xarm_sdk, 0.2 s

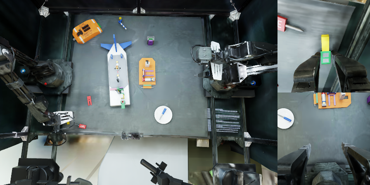R -4 -264 254, 0 49 -87, 100 -1 0, 59. L -225 385 13, 0 0 -100, -21 98 -1, 19. Camera -248 -16 963, 18 0 -98, 3 -100 0
right.set_servo_cartesian([-4.0, -264.0, 254.4, -179.8, -29.1, 89.6])
right.set_gripper_position(776)
left.set_servo_cartesian([-224.6, 385.5, 12.9, -179.7, 0.0, -167.8])
left.set_gripper_position(253)

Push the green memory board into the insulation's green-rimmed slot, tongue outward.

right.set_servo_cartesian([-4.0, -264.0, 254.4, -179.9, -29.0, 89.5])
right.set_gripper_position(777)
left.set_servo_cartesian([-225.1, 385.4, 15.2, -179.8, -0.2, -167.3])
left.set_gripper_position(0)
